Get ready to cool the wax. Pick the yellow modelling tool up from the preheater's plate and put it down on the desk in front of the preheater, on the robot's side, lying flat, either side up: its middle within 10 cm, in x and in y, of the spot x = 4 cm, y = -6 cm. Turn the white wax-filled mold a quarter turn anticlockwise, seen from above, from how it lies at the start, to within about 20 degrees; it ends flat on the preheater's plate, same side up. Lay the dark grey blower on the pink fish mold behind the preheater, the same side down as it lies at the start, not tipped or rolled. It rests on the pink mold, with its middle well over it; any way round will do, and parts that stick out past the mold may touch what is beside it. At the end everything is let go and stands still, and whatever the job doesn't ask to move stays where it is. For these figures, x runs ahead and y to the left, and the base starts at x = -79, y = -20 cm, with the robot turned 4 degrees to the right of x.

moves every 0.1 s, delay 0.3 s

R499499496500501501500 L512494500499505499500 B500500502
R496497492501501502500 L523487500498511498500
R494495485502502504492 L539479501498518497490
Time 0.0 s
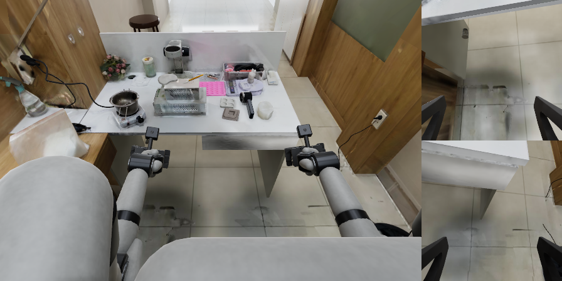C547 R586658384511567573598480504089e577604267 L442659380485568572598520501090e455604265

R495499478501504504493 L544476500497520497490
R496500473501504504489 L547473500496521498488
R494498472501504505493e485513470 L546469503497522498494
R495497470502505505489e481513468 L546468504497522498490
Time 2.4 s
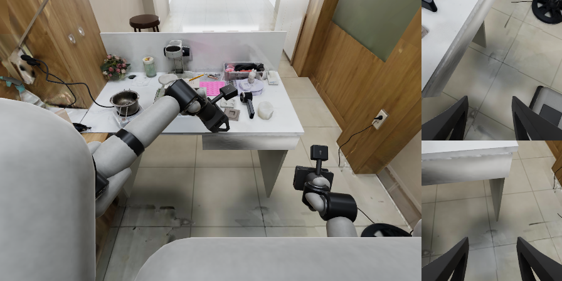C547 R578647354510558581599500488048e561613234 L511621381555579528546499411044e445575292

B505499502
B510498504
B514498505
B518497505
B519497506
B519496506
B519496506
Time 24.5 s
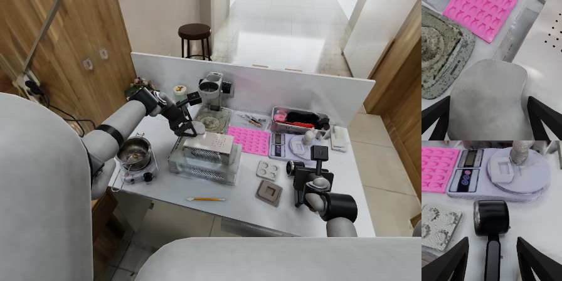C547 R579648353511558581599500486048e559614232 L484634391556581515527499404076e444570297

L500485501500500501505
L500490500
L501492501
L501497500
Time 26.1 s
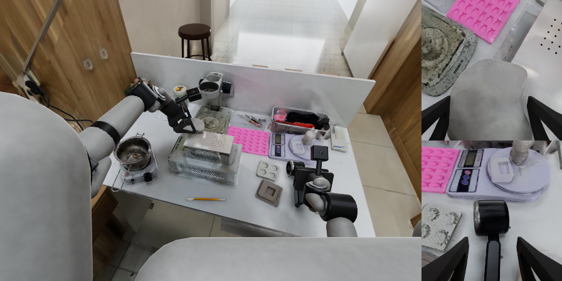C547 R579648353511558581599500486048e559614232 L483630391555582516528500404076e442569296

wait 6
L501500500500494500500
L502500498500488500500
L503501497501484500500
L501508493500482500500
L500509493499481500500
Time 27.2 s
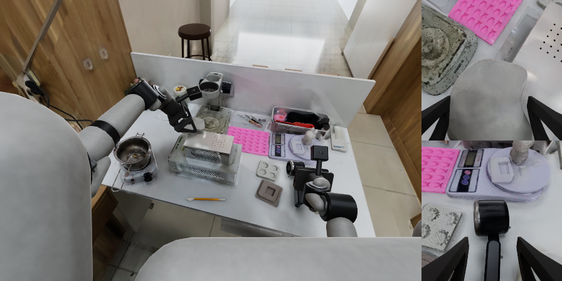C547 R579648353511558581599500486048e559614232 L484627392554582521535500406076e441570295

L501506495500481500500
L501503497501480500500
L503502497501480499500
L507504495500481499500
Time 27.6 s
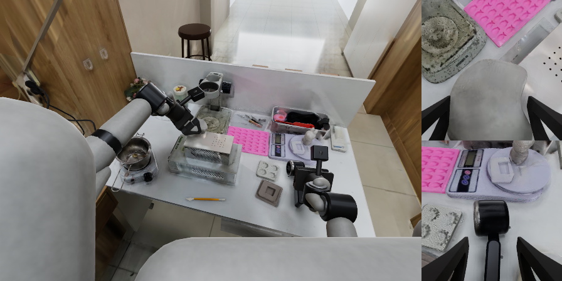C547 R579648353511558581599500486048e559614232 L485630389546582533558500418076e440576291

L506504495500481499500
L506502496500481499500
L506502496500481498500
L506503496500481498500
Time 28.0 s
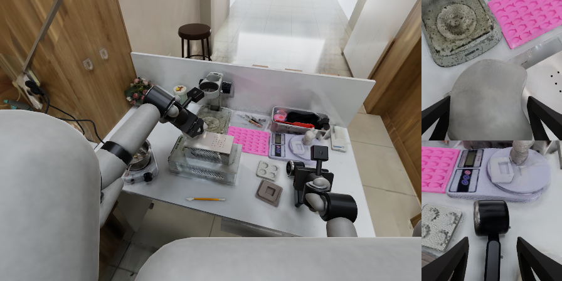C547 R579648353511558581599500486048e559614232 L486629388535582545578501438076e445584288

L506504495500480499500
L505504495500480499500
L504503495500480499500
L503503495500480499500
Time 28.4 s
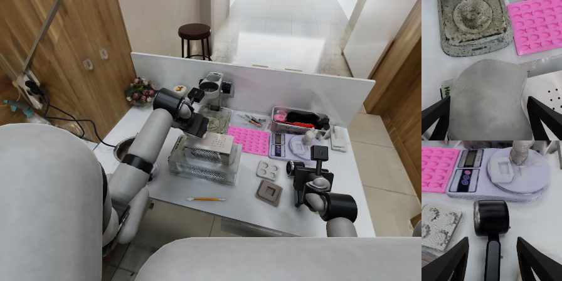C547 R579648353511558581599500486048e559614232 L488629386521582553593500463076e459594285

L503503495500480500500
L503503495500480500500
L502503494500479499500
L502503494500479499500
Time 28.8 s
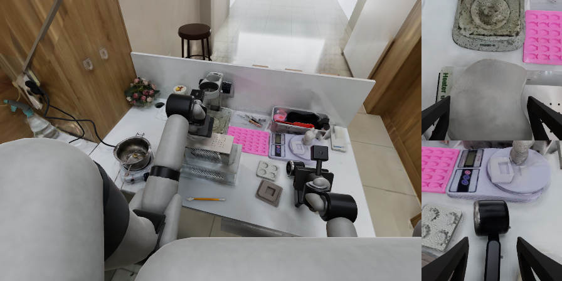C547 R579648353511558581599500486048e559614232 L490629385506581558599500489076e477600282

L502503494499479499500
L501504494499480499500e553488495
L502507494499481499500e554483495
L503515495499487498500
